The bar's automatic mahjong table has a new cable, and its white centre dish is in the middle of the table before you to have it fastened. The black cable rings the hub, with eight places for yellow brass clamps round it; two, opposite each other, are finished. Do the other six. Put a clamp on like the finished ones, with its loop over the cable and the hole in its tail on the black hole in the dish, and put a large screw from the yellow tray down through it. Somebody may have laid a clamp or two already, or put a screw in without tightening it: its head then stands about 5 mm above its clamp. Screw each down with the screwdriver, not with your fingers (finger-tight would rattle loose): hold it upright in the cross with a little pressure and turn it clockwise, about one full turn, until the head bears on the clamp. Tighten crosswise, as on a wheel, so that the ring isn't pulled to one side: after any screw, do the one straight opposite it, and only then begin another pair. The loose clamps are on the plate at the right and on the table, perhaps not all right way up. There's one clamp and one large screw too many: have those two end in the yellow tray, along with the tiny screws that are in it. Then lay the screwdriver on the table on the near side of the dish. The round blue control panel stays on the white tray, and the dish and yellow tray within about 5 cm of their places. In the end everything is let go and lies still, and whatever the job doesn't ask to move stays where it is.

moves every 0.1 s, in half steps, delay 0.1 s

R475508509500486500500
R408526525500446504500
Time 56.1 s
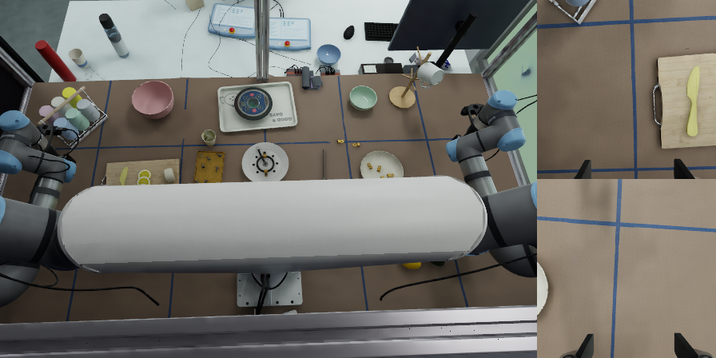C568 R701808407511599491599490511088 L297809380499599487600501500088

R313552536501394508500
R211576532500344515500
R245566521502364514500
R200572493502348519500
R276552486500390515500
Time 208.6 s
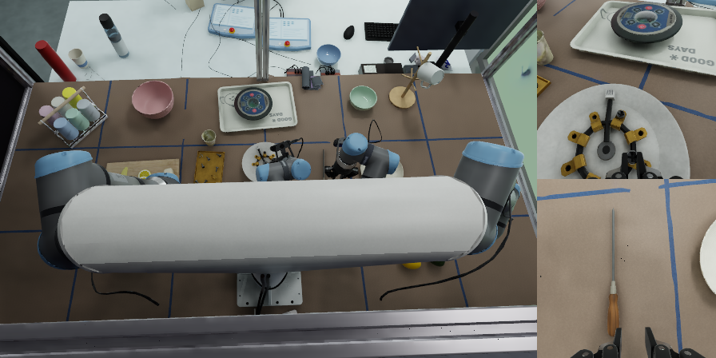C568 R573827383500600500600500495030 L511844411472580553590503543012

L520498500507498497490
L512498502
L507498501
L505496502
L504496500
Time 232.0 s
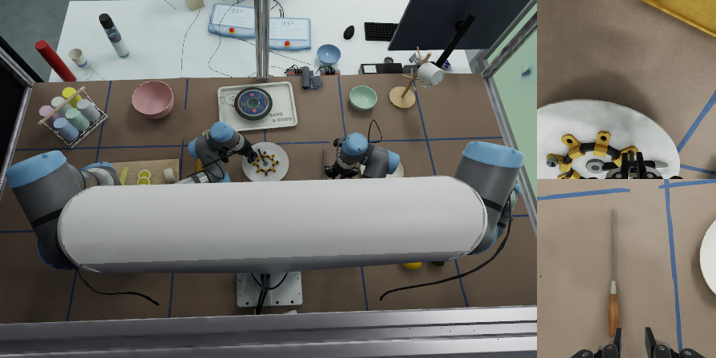C568 R573827383500600500600500495030 L487848419538591513466501594012

L500500500502500499506
L500500500502500499506
L500500500500500500506
hold
hold
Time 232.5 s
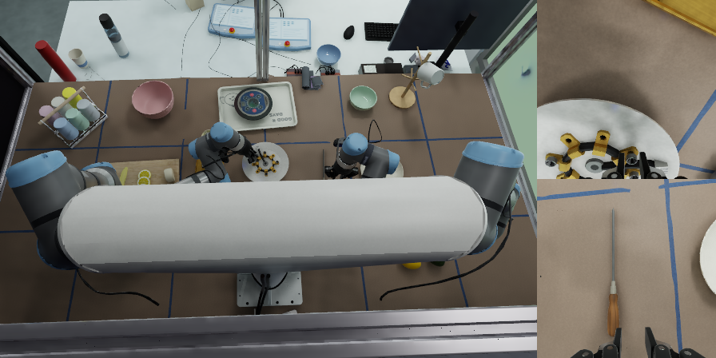C568 R573827383500600500600500495030 L487848419538591514466500594018

L499470498
L499440498
L482406499504510514500
L463384501509518525500
L430372500511528536500
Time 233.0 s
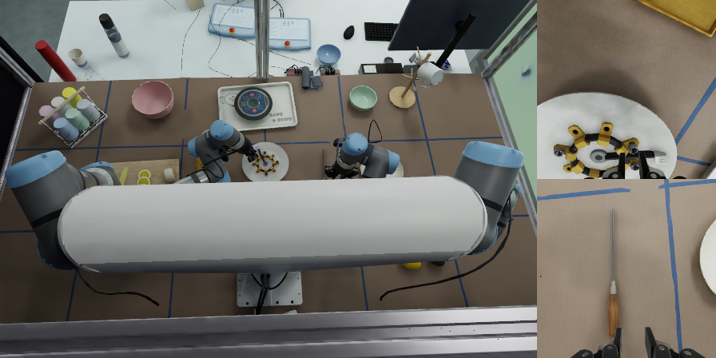C568 R573827383500600500600500495030 L486840419536592513468499595018

L402366499513534545500
L379362498514536548500
L401392497510528539500
L394392496510528539500
L423422499507520527500
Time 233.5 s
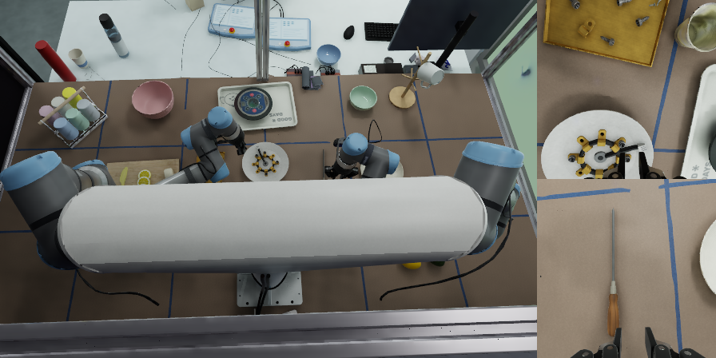C568 R573827383500600500600500495030 L473822418517597515485488598018

L445446500506514519500
L466468502503508512500
L481482502502504506500
L490490502
L494494502
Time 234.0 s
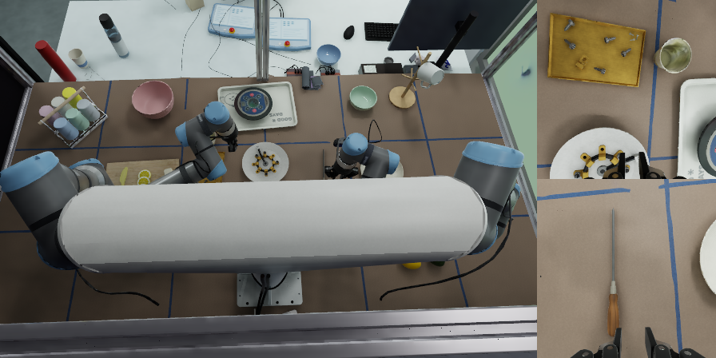C568 R573827383500600500600500495030 L466816418510598516492485598018

L497496503
hold
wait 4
L498508501501502502500
L488524503504506509500
L472550506509512520500
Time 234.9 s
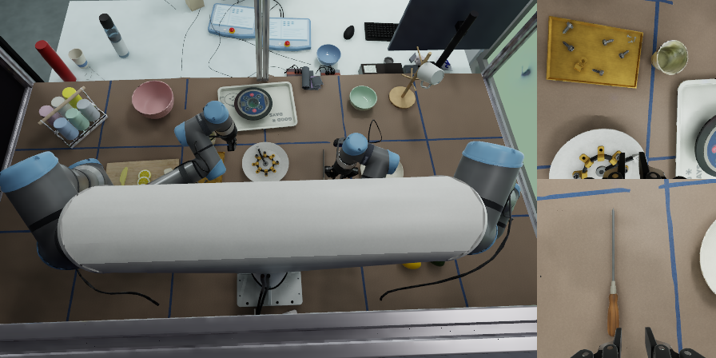C568 R573827383500600500600500495030 L465815419510598517492484598018

L450578506514520533500
L430602509519528548500
L412620508522536560500
L396628506525546572500
L388628503525554583500
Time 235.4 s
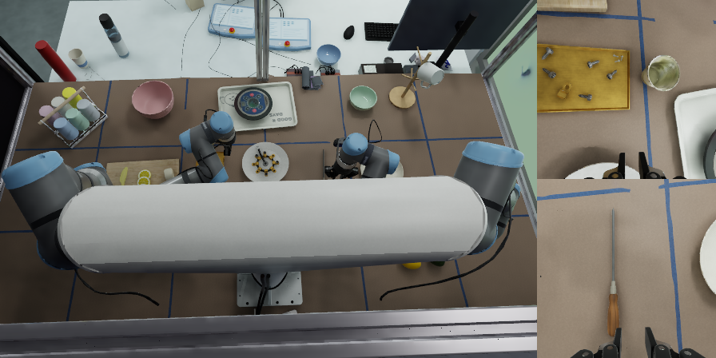C568 R573827383500600500600500495030 L456829420492596526510475596018

L384620498524560590500
L388606494522564595500
L398590490520568596500
L411572486516568593500
L430554485512564588500
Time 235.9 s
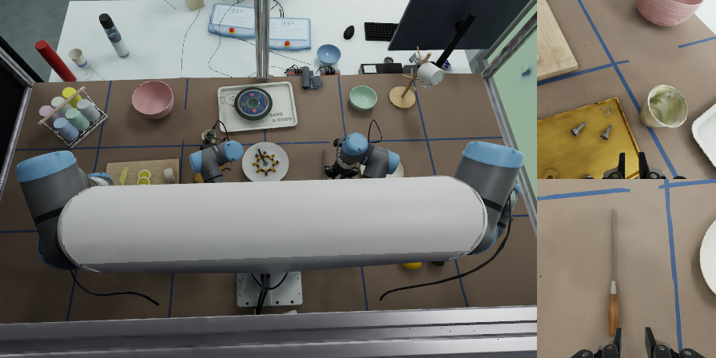C568 R573827383500600500600500495030 L439845420461580545551478583018

L447540484510558578500
L462528484507548567500
L475518487504536550500
L484512489504524533500
L492508492502514519500
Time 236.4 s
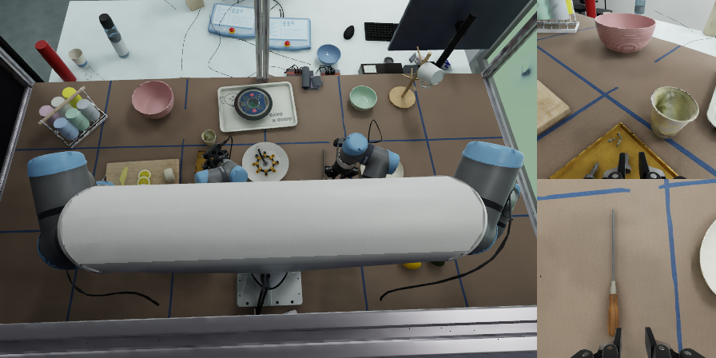C568 R573827383500600500600500495030 L433850419449561560575497566018

L496504495500508511500
L498504496500504504500
L498502496
hold
hold
